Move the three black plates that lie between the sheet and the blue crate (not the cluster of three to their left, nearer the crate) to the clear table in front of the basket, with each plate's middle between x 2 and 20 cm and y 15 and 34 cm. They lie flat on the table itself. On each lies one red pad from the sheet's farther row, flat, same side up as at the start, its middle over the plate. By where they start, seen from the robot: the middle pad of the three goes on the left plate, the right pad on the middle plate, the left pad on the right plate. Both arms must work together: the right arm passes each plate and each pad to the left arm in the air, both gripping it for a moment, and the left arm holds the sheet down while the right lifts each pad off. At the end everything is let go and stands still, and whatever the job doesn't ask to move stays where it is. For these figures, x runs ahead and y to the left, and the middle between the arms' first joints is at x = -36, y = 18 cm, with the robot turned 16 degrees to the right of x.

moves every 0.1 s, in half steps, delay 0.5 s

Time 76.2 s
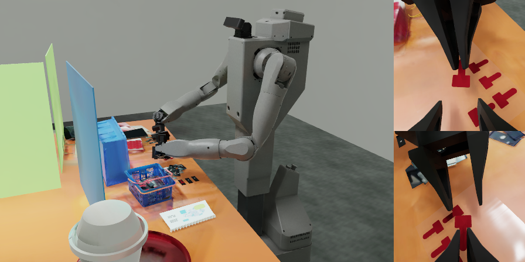C520 R450709741517562423403526500007e523650850 L450713733493550586600504506037e559674661

R496496499 L487478500
R496496499 L489478500
R496496499 L491482501
L495490502
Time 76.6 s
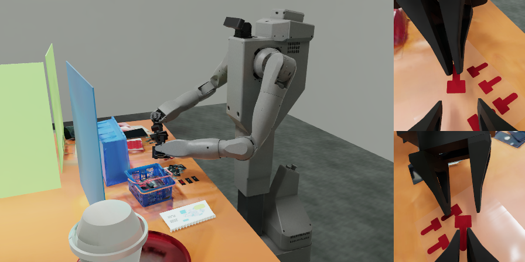C520 R449708741519562424403525497007e520650849 L450713735493550587600504505037e558674662

L497494501
L499496502
hold
hold
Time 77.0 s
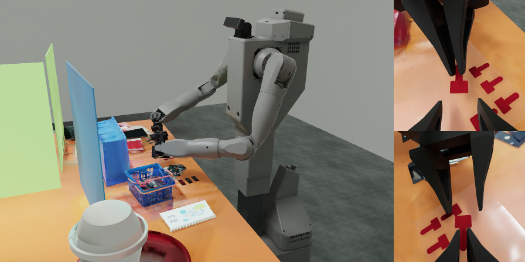C520 R448709741518562424403524497007e520650849 L449711734493549587600505505037e558673662

hold
hold
L500500506
L500500513
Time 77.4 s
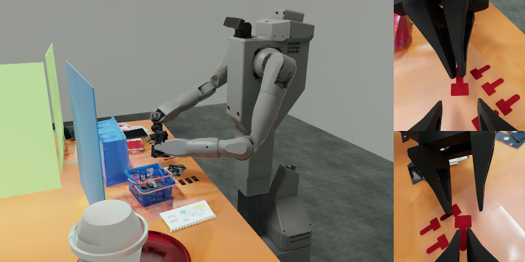C520 R448708741518562424403524496007e520650849 L449711735493549587600506505037e558673662

L501500509
L501502509
L502504511
L501504515498498499500
L502504511
L502504505498500499476
L500504500498500499476
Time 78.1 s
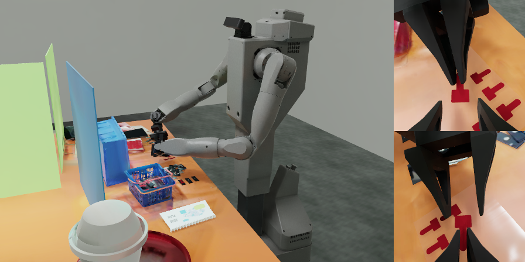C520 R448708741518562424403524496007e520650849 L449710736493548587600506504037e557673663

L501506498498500499488
L501506498
L503506499
L500504500
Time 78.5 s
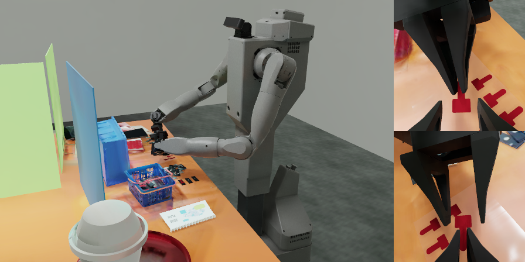C520 R448708741518562424403524496007e520650849 L448709738493548587600506505025e557673663

L500504500500498500506
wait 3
R501500503500500500521
R501500503500500500521
R500500506500508500513 L505498485
R499500508500518500500 L510494472
R509500510501526498500 L519492454500498500500
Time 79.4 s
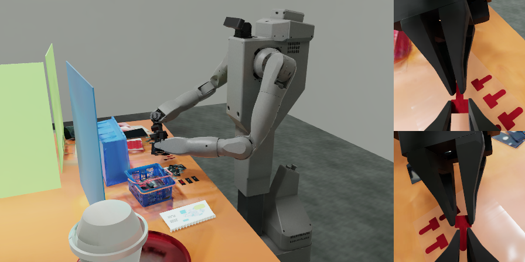C520 R448709741518563424403524497007e520650849 L448709739493549587600506505018e557673663

R524506509501528496500 L528496434498494499500
R525510507501516496500 L527504450
R525514501501512496500 L532508454499494497500
R515506495500518500500 L534498447499492497500
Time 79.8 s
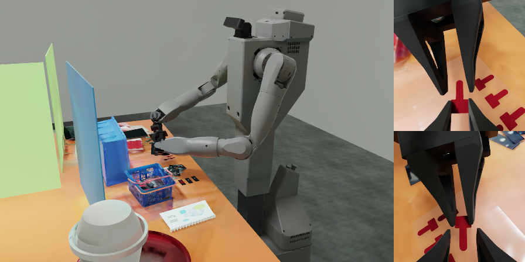C520 R446707741513562422403523502027e522650850 L448708738492549587600508505018e558674662

R513502494500520500500 L541494447500494500500
R528510489499518497500 L542500443500492500500
R526514486499520497500 L543506435499490497500
R526514486499520496500 L541506434497490497500
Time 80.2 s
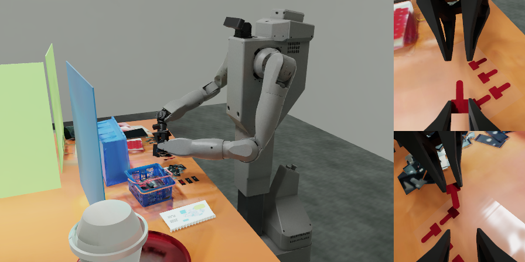C520 R449708742503562422404524516027e529651853 L451708725487551585599508510018e565675655

R521510489501520498500 L543504439499492497500
R517508487501520498500 L545502442501492498500
R519510488499520497500 L543504446499492497500
R520512486499520497500 L545508442497492497500
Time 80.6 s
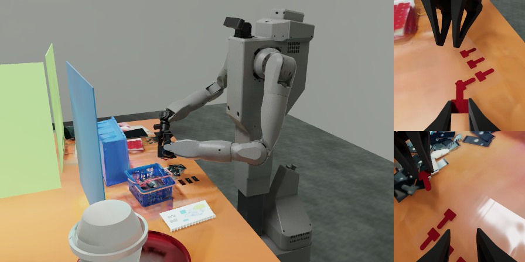C520 R450708741490562422407523530027e536653853 L459707716483551584598508516018e574676649

R520512486499520497500 L545506440498490499500
R519510488499520497500 L544504444500492500500
R517510487499520497500 L548510443499492497500
R517512487499522497500 L547510442499492497500
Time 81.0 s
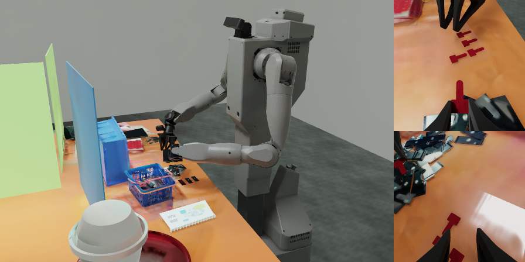C520 R452709738479562425413523543027e544658851 L466707704478552582597507522018e585675642

R517512487499520497500 L546508449499492497500
R519512488499520497500 L546512444499492497500
R517512489499520497500 L548514443498492499500
R515512488499520497500 L545516446498492499500
